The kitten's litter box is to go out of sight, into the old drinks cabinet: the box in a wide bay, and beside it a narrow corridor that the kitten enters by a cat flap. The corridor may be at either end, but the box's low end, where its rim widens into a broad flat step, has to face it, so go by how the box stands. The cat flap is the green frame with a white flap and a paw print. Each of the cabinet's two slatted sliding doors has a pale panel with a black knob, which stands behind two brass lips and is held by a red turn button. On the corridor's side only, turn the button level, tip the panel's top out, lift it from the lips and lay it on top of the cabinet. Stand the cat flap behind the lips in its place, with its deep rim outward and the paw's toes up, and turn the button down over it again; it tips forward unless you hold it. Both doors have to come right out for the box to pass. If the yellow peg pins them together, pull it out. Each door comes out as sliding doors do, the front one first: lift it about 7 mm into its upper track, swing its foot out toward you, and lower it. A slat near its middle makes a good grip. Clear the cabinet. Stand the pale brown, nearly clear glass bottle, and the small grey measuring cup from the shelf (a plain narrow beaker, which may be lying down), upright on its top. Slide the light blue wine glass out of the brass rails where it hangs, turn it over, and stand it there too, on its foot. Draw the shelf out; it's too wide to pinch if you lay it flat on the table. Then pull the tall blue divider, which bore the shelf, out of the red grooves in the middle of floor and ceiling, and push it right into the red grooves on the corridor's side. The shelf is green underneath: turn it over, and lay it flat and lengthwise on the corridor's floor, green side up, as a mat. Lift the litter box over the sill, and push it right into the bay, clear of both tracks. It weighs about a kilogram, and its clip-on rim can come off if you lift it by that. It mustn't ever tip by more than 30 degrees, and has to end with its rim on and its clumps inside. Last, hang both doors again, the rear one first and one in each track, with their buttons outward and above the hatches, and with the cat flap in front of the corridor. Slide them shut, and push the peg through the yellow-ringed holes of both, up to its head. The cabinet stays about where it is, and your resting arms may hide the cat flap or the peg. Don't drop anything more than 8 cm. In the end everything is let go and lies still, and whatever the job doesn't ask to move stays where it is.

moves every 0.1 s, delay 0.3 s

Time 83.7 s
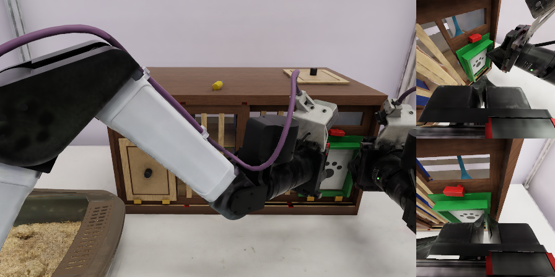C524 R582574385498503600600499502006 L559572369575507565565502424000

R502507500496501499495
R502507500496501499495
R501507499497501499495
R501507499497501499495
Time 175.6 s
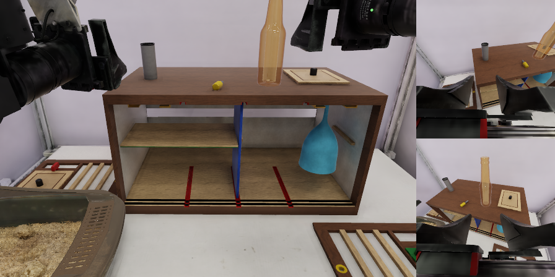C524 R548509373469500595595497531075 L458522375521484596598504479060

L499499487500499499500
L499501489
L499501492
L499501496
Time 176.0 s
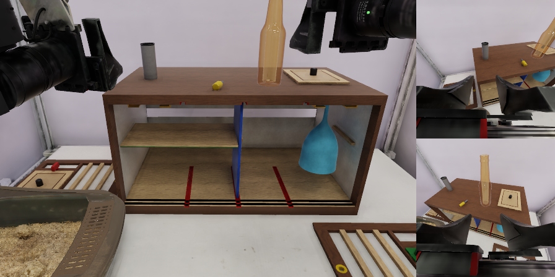C524 R547510374470501595595497530075 L457522372521483596598504479060

L499501497
L500501497
L500501497
L500501497
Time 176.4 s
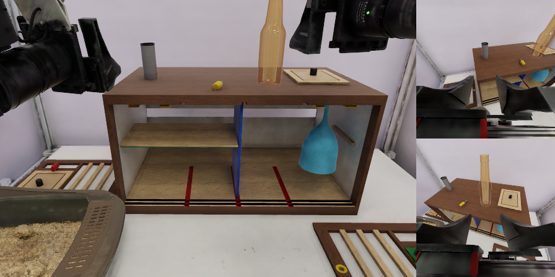C524 R547510374470501595595497530075 L457522371521483596598504479060

L499500498
L499499499
hold
hold
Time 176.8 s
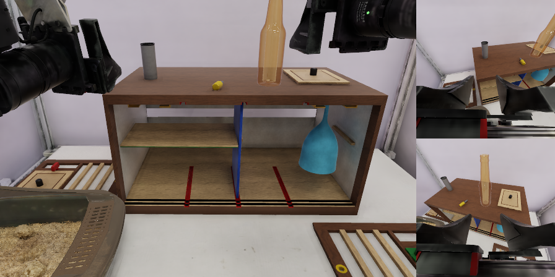C524 R547510374470501595595497530075 L457522370521484596598504479060

hold
hold
hold
R508504500503504502500 L504496498504503506500
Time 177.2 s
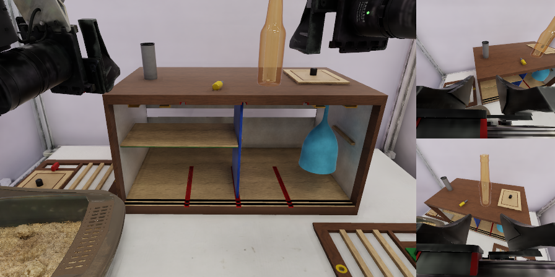C524 R547510374470501595595497530075 L457522370520484597598504480060

R516509500504508503500 L507493496509506512500
R525520498504512503506 L509493494512508516500
R532523497505515503506 L511492492514509517500
R532520498506515504500 L511490492514509516500
R533521498506515504500 L511488492515510516496
R534522499506516504500 L511488492516510516500
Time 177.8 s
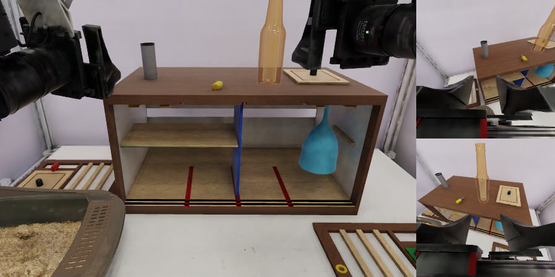C524 R550517373474501597596497526078 L458523369524483595597514478060

R533522499506515504500 L510489492515509515500
R530525499506514504506 L508490492515509516500
R528526501507513505506 L508489492516509517500
R524522501507512504505 L507490493515508515500
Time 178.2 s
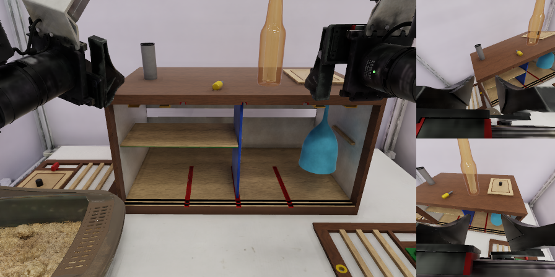C524 R558528371485499599599497515080 L461523367535479591591530472056

R519525504508510504500 L508491492515508516500
R515524506509508505500 L508492492515509516500
R512523507508507505500 L506492492514508515500
R511525509507506504500 L506493492514508515494
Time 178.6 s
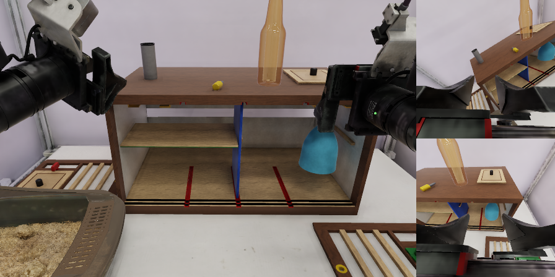C524 R564540371495497600600498505086 L463523366545476586583546469056

R509524510507505503500 L508493491514508515494
R510525511508505503500 L508494491514508515500
R508524518509505502500 L507495492514508516500
R507519525510505502500 L507495492514508516500
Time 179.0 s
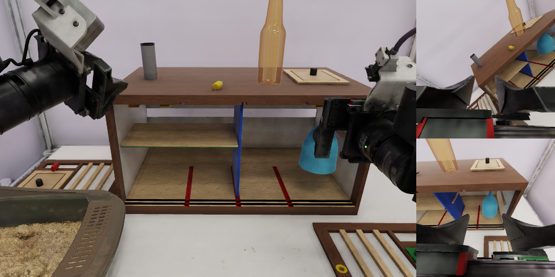C524 R566552373499495600600499501086 L465523364554475580574560469053

R506511529512504501500 L506495492514508516500
R506504526511503501500 L508497491514509517500
R504495522511502501500 L508498491514509517500
R502488520511501501500 L508499491513509516500
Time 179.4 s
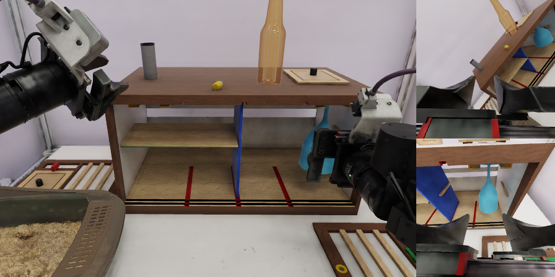C524 R567568378502497600600497498086 L467523363563476574562573471051

R500483515510501501500 L506500493510507512500
R501485510508501501500 L506501493510507514495
R501485506506500501500 L506503493512508517495
R501487505505500501500 L507504492513509520495
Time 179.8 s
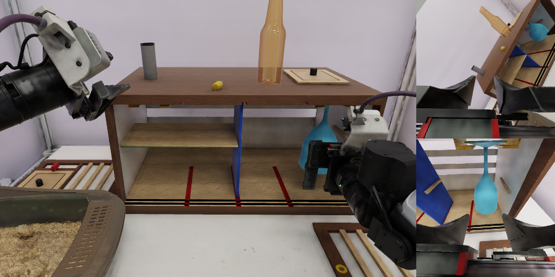C524 R569574384505495600600496495086 L469522361572477566549584476051

R501490505504500500500 L508504492514510522500
R502491505503501500500 L509503492514510522500
R501493504 L509499492514510522500
R501497503 L508494492515510521500
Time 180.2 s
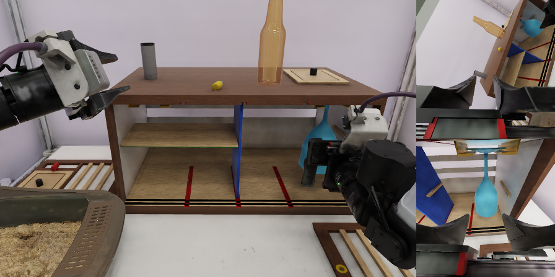C524 R569572385505491599600497495086 L470523359579482559534592483045

L507494493514510521500
L505495494512508517495
L504496496509507514495
L503498497505505509500
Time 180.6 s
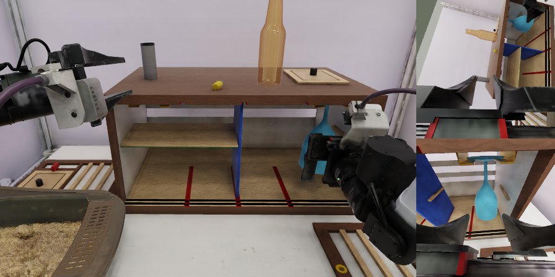C524 R569570386506488599600497494086 L473523356586491550514599493045

L501498499502503505500
L500497499501502503500
L499496500
L499495501
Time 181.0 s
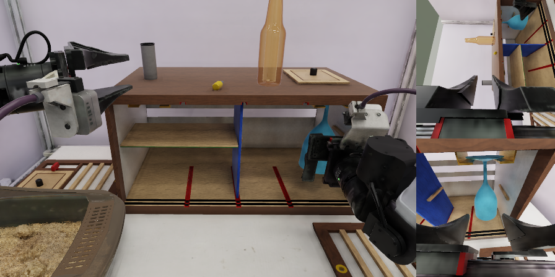C524 R569570386506488599600497494086 L474522355589497545502600503040

L499494501
L499494500
L500497499
hold
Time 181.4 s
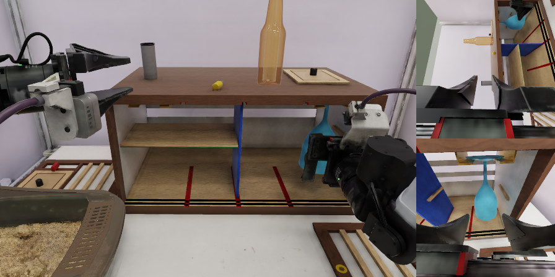C524 R569570386506488599600497494086 L474523355590499544500600502040

hold
hold
hold
R499499508501499500500
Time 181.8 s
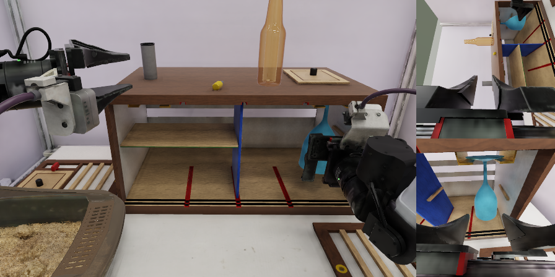C524 R569570386506488599600497494086 L474522355590499543499600502040

R499498516
R499496523502498500500
R500495525503498500500
R500496525502498500500
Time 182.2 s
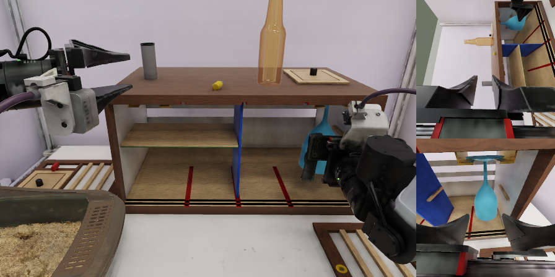C524 R569570387506488599600497494086 L474522355590500543499600502040

R500497525502498500500
R500495524503499500500
R500495522
R500498514
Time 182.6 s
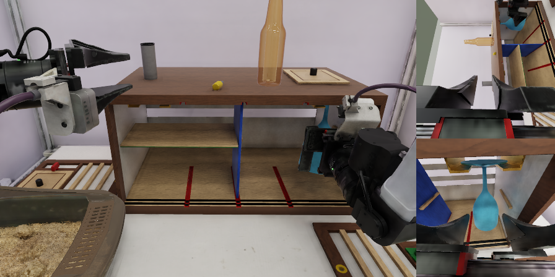C524 R570569395506486599600498493086 L474522355590500543499600502040

R499499506
hold
R499503500
R499503500499499500474
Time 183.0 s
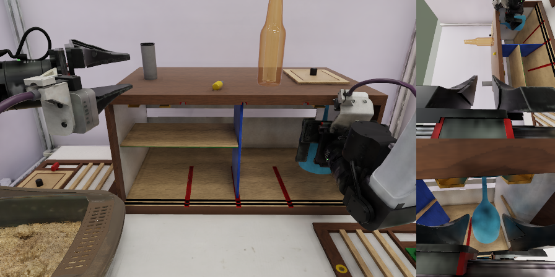C524 R570567402506483598600498493086 L474522355590500543499600502040

R499503500499499500474
R500503500499500500481
R500503499499500500488
R500502500499500500488
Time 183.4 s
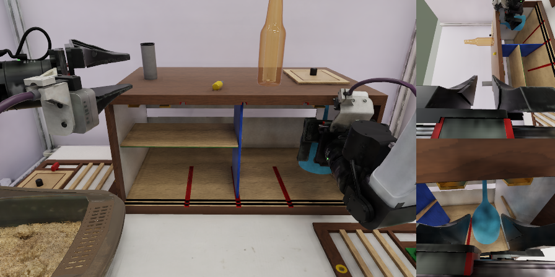C524 R570567402506483598600498494076 L474522355590500543499600502040

R500503499499500500488
R501502491
R501502482
R502502474
R502503467498501500490
R502503466497502500490
R501504465497502500490
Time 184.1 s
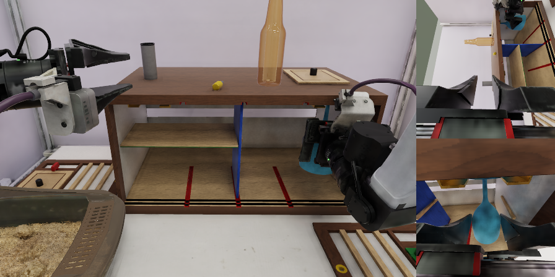C524 R570566400505482598600498494073 L474522355590499543499600502040

R503504463496503500490
R504505462496503500490
R505505460496504500490
R505505459497505500490
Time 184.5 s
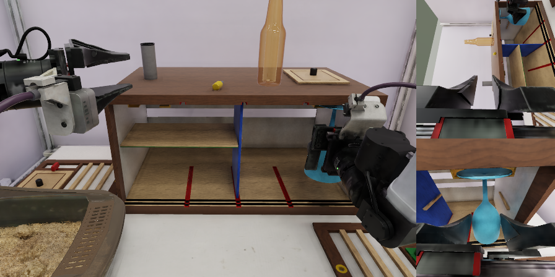C524 R570566391505484599600497495073 L474522355590499543499600502040

R500504456497505500490
R496502454498505500490
R496496462501505501490
R496501469499504500490
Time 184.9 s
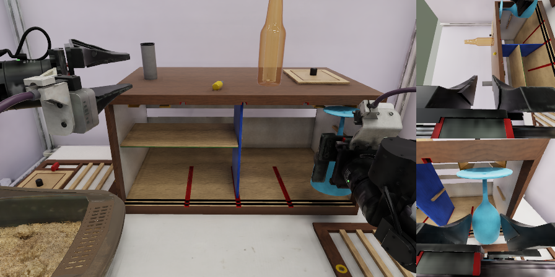C524 R570568380505487599600497494073 L474522355590499543499600502040

R496512473495502498490
R492513477491498500490
R488507481489494504490
R485492484488491511490
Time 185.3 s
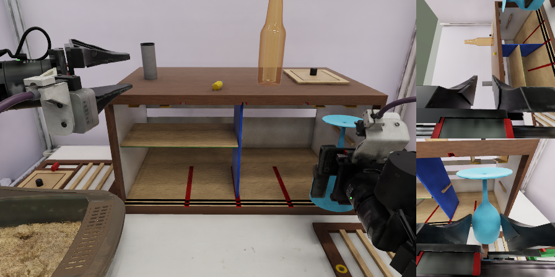C524 R566569369504489599600497495073 L474522355590499543499600502040

R479486485486488515490
R471486486483484517490
R466493485480482516490
R465502484477480514490
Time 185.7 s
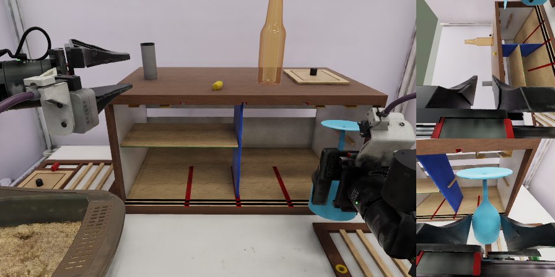C524 R563567364500495600600501500073 L474522355590499543499600502040

R465501482476480515490
R466495482478480516490
R467488481480481518490
R469482482482482519490
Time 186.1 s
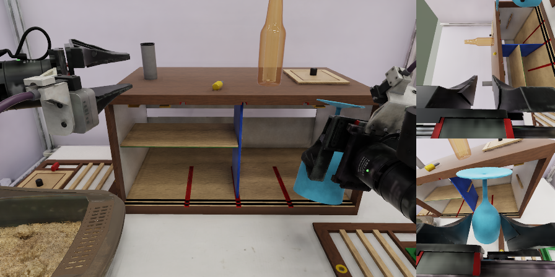C524 R555559362484506599597519515073 L474522355590499543499600502040

R469479482483482519490
R468478482483481520490
R468477482482481520490
R468476481483481520490
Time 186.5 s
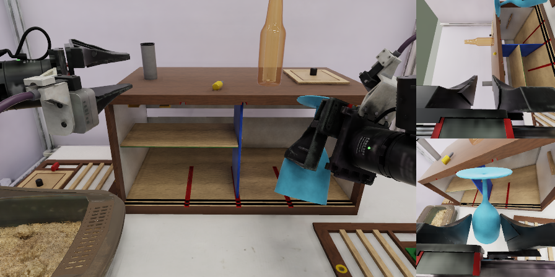C524 R546556358464521591589537527073 L474522355590499543499600502040

R468473481483481520490
R467471480484480520490
R468469481484480520490
R468468481484480521490
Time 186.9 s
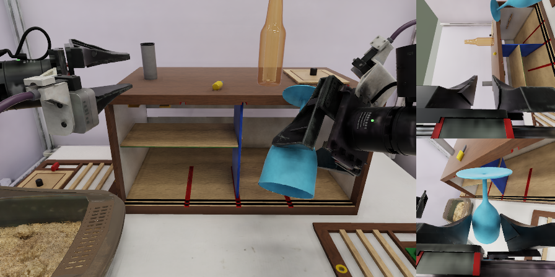C524 R538552354446528580576557531073 L474522355590499543499600502040

R469467480485480521490
R469465480485481521490
R470464481486481520490
R471461482486481521490
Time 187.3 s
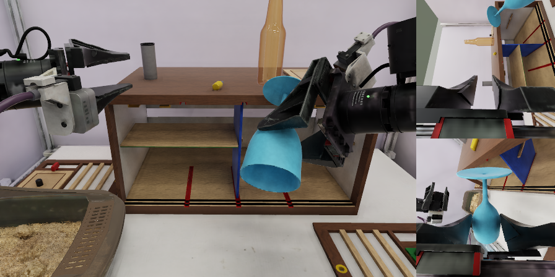C524 R529546351429530564559574531073 L474522355590499543500600502040

R471460482487481521490
R472458482488481522490 L506499495501507500500
R472456482489481522490 L512498490501513500500
R473456483490482521490 L518499487501519500500
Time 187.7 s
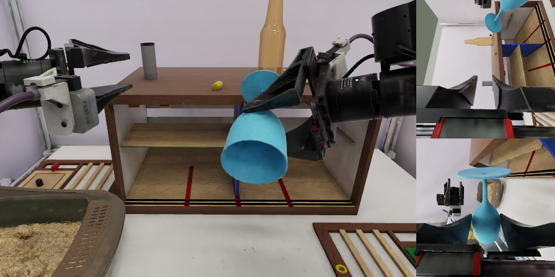C524 R520541347415527546541588524073 L474522355590499543500600502040

R474459483492483519490 L520499486501522500500
R479464484495486516490 L518502488500520500500
R483468486497488514490 L515503490499517500500
R485470487498490513490 L513502490499515500500
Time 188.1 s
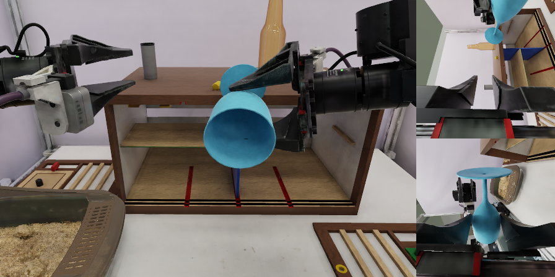C524 R513535344406518530523597513073 L476520353594498535500600505040

R486473488499491511490 L511499490500513500500
R487476489499491510490 L510500491500512501500
R489478490500492509490 L509503493499511501500
R490479491500493509490 L509504494498510501500
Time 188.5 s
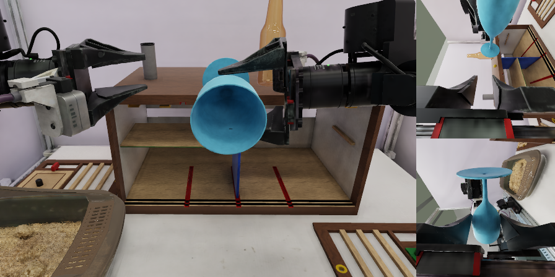C524 R508530342402510519511599506073 L480522352598498521501600504040

R489480491500493508490 L509505495498510501500
R490482491501494507490 L508505495498509501500
R492484492502495506490 L507505495498507501500
R495485493503497505490 L506504495498505500500
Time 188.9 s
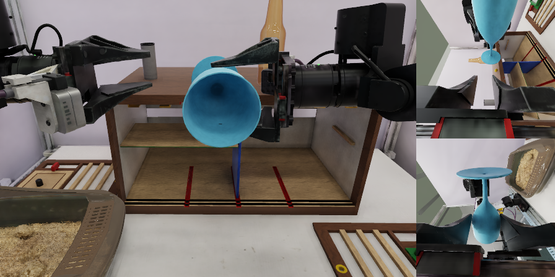C524 R505528341401505513505600501073 L482521352599498514501600504040

R497485494504498504490 L505504495498504500500
R497486494505498504490 L504504495498504500500
R497487494505498504490 L504506496497504501500
R497488495504499503490 L503507497497503501500
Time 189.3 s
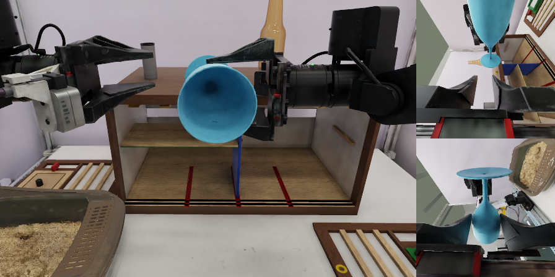C524 R503527340401503510503600498072 L483521352599498510501600505040

R499491497503499502490 L503507498497502501500
R500494499 L502505499
R501497500 L501504499
L500503500
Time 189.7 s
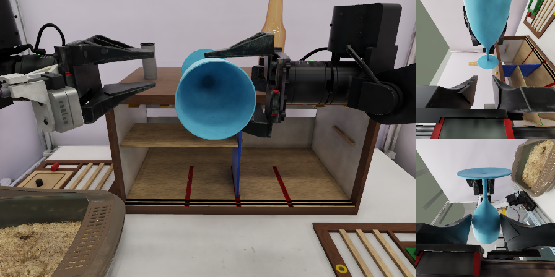C524 R502525339400500509500600501072 L483521351600498508501600504040

L500502500
hold
hold
hold
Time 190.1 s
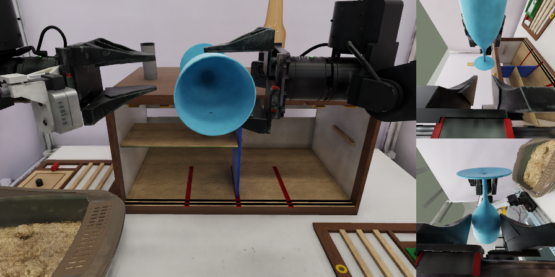C524 R502524339400499508500600502072 L483522351600499507501600502040

hold
L509498504501498499500
L519498509501495499500
L529497509501496499500
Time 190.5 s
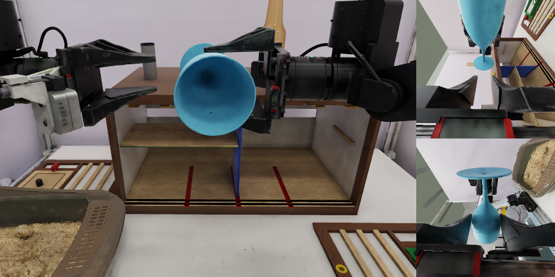C524 R502524339400499508500600502072 L483522351600499507500600502040

L531495512502494499500
L519492513503494498500
L516490512504494498500
L514490510504494498500
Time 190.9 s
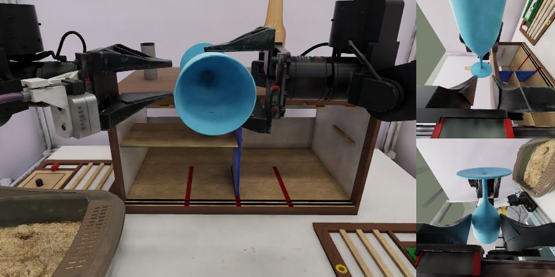C524 R502524339400499508500600502072 L491524349600500504500600499040

L516489508504496498500
L515489506504497498500
L510489507504496498500
L508489507505496497500
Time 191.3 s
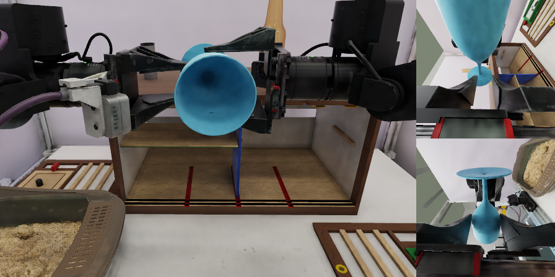C524 R502524339400500508500600502072 L498525351600501505499600498040

L508488505505497497500
L508489506505497497500
L507489506504498497500
L507488505504498497500
